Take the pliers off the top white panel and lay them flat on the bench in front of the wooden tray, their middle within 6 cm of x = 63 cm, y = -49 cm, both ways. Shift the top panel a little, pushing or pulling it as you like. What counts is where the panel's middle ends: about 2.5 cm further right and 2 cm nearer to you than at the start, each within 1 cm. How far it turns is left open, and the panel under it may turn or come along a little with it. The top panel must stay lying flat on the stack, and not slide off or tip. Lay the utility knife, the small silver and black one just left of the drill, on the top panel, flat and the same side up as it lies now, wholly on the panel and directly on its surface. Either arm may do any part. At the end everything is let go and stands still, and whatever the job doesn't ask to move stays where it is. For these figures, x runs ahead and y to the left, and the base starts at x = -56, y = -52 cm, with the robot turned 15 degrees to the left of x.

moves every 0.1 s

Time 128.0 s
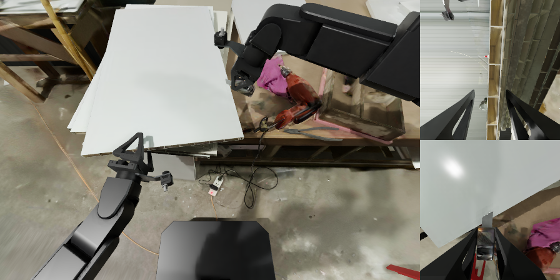C560 R518586348470595511540501592031e600532302 L457595308515500599500600501056e405586198

R457494492502500501490
R465493491502498502490
R471495492501499501490 L500501500500500501460
R475499495500502500490 L500501500500500501460
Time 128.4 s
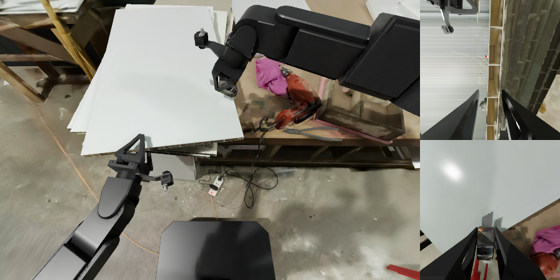C560 R508585346470594514541500591031e593533305 L457595308515500599500600500041e405586198

R471499493500501501490 L500500500500500501460
R473499494e481495508 L500499500500500500480
R482498496501500501490e487492507 L500497500501500500485
R488495499 L500498500501500500485
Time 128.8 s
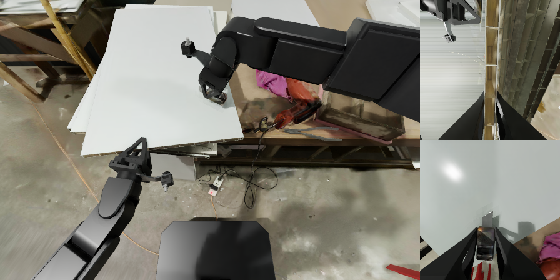C560 R499589343470595513544502590031e586534308 L457596308515501599499600499016e405586198

R486490500502500501490 L500499500500500500485
R485489500
R485490500
R487491501501500501490
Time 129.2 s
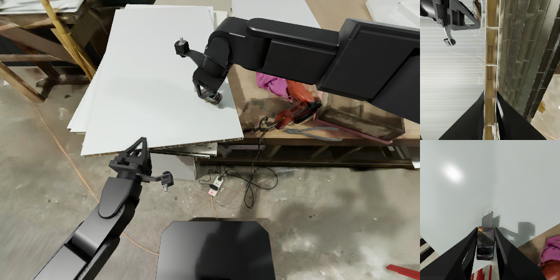C560 R495588342470594513544501590031e584534309 L457596308515501599499600499016e405586198

R488492501
R489492501e492489505
R493492501e494489504
R496491503
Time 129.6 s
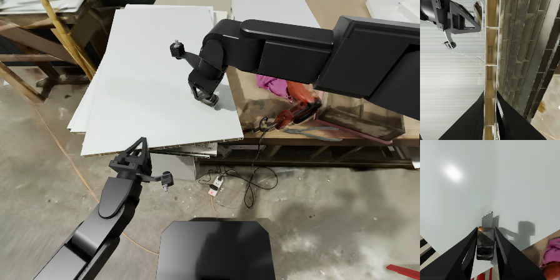C560 R493589341470595513544502590031e581533310 L457596308515501599499600499016e405586198

R496490504
R496491503
R496491503
R496491503
R496492503
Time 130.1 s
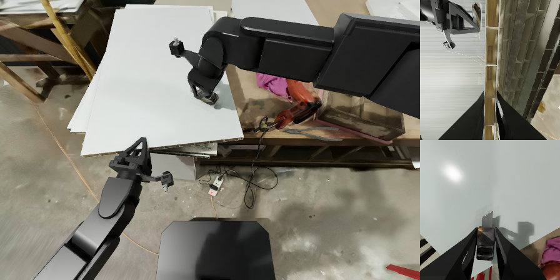C560 R493588342470594514544501590031e581532310 L457596308515501599499600499016e405586198

R497495502
R499497501
hold
hold
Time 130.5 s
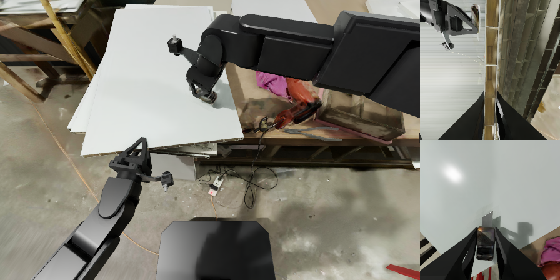C560 R492587342469594514544501590031e581532310 L457596308515501599499600499016e405586198

hold
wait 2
L505500495
L510501491500498500490
L513501488
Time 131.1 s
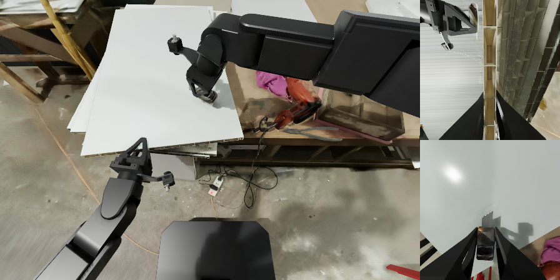C560 R492587342469594514544501590031e581532310 L457596308513500599497600500015e406586198

L517500486
L515500486500500498490
L512500489
L511500491
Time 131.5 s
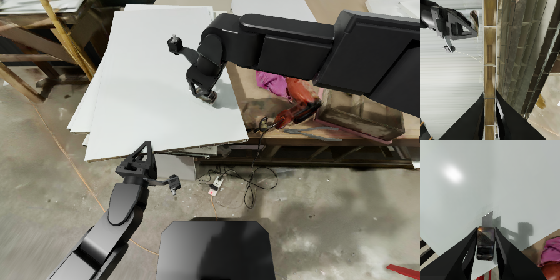C560 R492587342469594514544501590031e581532310 L460596305511500599497600501015e408588196

L510500490
L513500488499501498490
L513500488
L512500489
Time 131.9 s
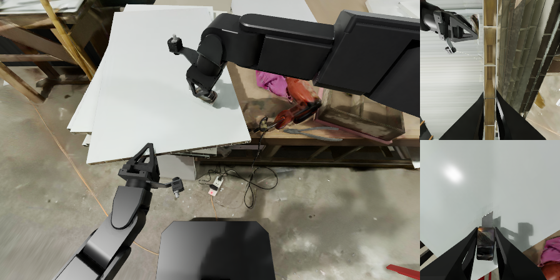C560 R492587342469594514544501590031e581532310 L462596304510500599497600500015e410588195

L510500491
L509500492
L508500493
L508500493
L508500493
L508500493
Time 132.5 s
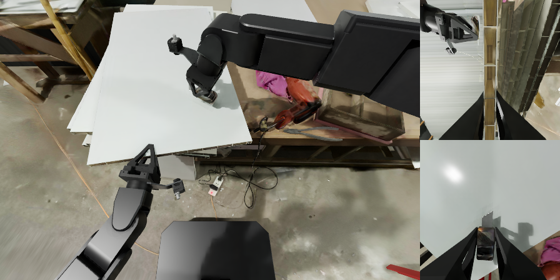C560 R492587342469594514544501590031e581532310 L463596303510500599497600500015e410588194

L507500494
L505500496
L503500498
hold
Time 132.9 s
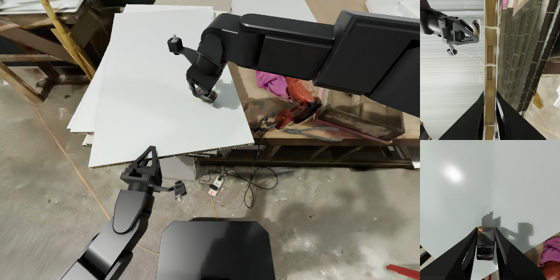C560 R492587342469594514544501590031e581532310 L464596302511500599498600500016e410588193

hold
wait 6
R500505500
R500508500
R500511500
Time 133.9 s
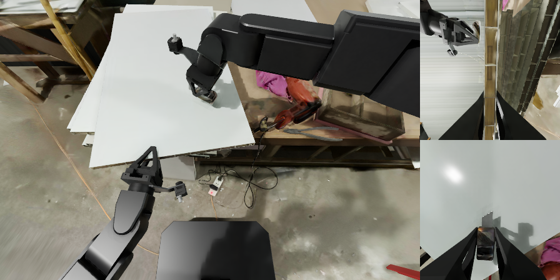C560 R492587342469594515544501590031e581532310 L464596301512501599498600500016e410588193

R501512499
R501514498
R500515498
R501515498
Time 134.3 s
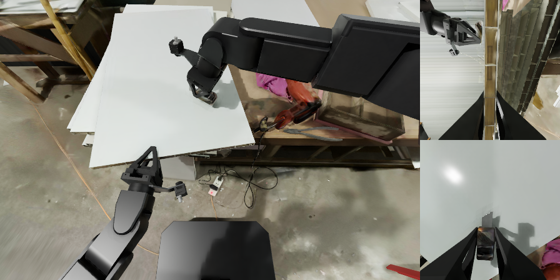C560 R492589343468594515544501590031e581533310 L464596301512501599498600500016e410588193

R500512497
R500509497
R499508497
R499507497
R499507497
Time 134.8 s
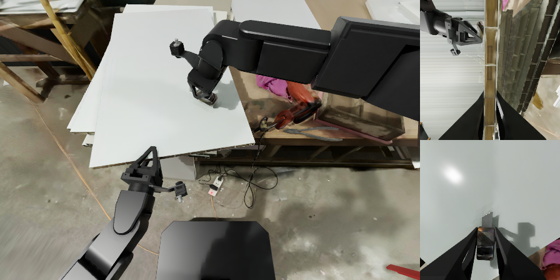C560 R492590343469594515544501590031e581533310 L464596301512501599498600500016e410588193

R499507497
R499506498
R499503499
R498501499
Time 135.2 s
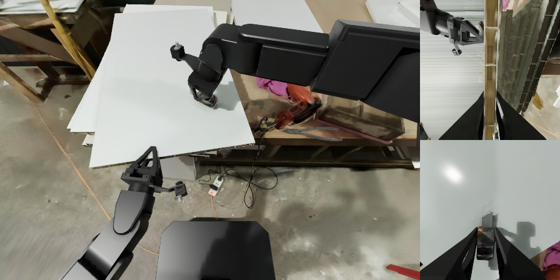C560 R493591342469594514544501590031e581534309 L464596301512501599498600500016e410588193

hold
hold
R500501500500501500526 L499500500500499500533
R500501500500501500526 L499500500500499500533
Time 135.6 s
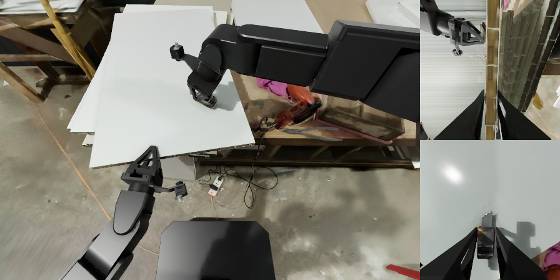C560 R492591342469594515545501589042e580534310 L465595301512500599499600500031e410588193

R500500499500500500522 L499501501500499500527
R499500499500500500505 L497507502499499502507
L497506502
L497504501
L498503501
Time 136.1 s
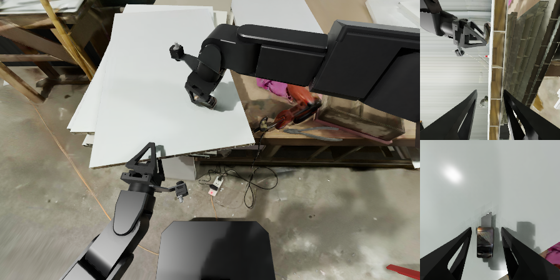C560 R492591342469594515545501589055e580534310 L465594301512499599500600501048e411588193

R501492499 L497503496
R501484499 L497502490
R504471498 L497503482
R506460499 L497501479
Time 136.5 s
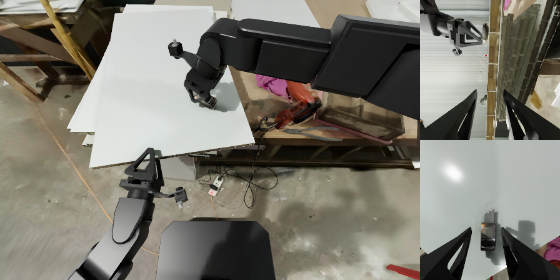C560 R492586341471595513545502590055e581532310 L465596297511500599500600500048e411586190

R506466502503499502500 L497501485
R514477501 L498499487
R518483498 L498496488
R517482497e517480497 L498498487
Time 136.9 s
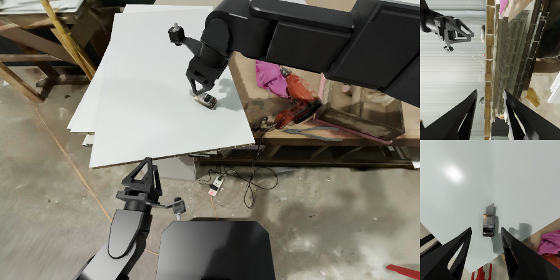C560 R495578339469594513544502590055e585528309 L464597292510501599499600499048e410583185

R513481499e514477498 L498498490
R513485501 L499497493
R512492498 L499496494
R512494498 L498496494
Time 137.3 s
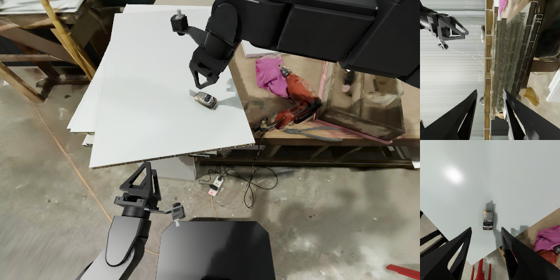C560 R497574339469594515544500590055e587522309 L464597289510501599499600499048e409582183

R511493499 L498496494
R511491500e508483498 L499497494
R510490500e508481498 L499497494
R512490502 L499497495
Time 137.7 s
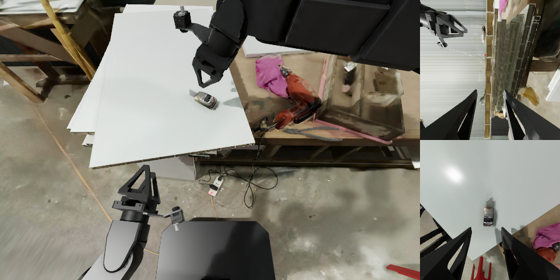C560 R499572338469594515544500590055e589519309 L463597287510501599499600499048e409581182

R509495501 L499497497
R507498500 L499497498
R507498501 L499496499
R506498501 L499497499
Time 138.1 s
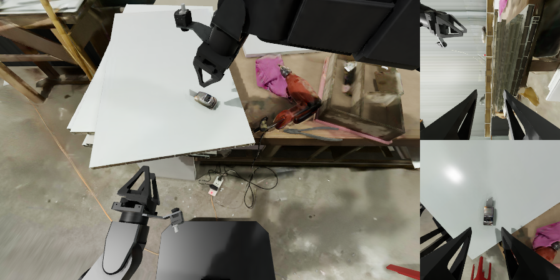C560 R499571338469594515544500590055e590518309 L463597287511501599499600499048e408580181

R506498502 L500498499
R506498502
R505498502
R503498501
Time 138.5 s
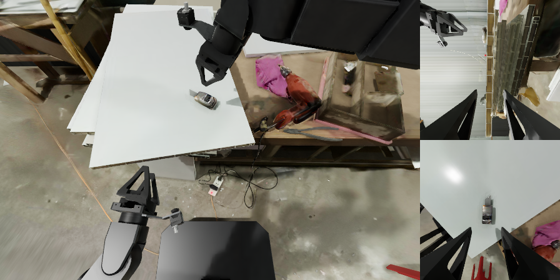C560 R501570338469594515544500590055e591518308 L463596286511501599499600500048e408580181

R501500500
hold
hold
hold
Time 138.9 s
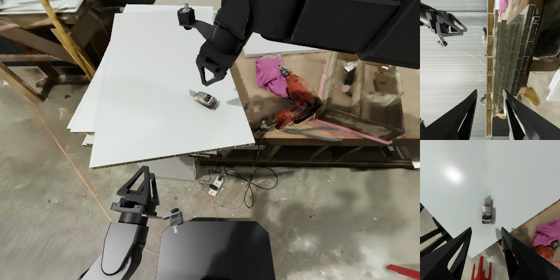C560 R501570338469594515544500590055e591518308 L463596286511500599499600500048e408580181

hold
hold
hold
hold
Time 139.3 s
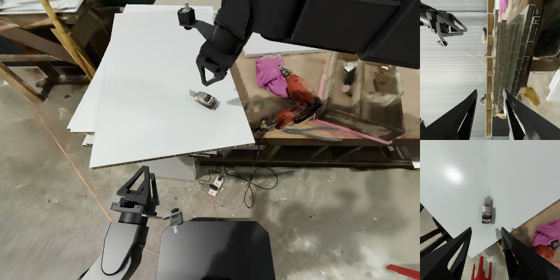C560 R501570338469594515544500590055e591518308 L463596286511500599499600500048e408580181

hold
hold
hold
hold
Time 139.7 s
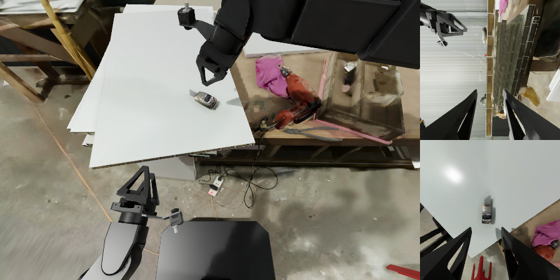C560 R501570338469594515544500590055e591518308 L463596286511500599499600500048e408580181

done
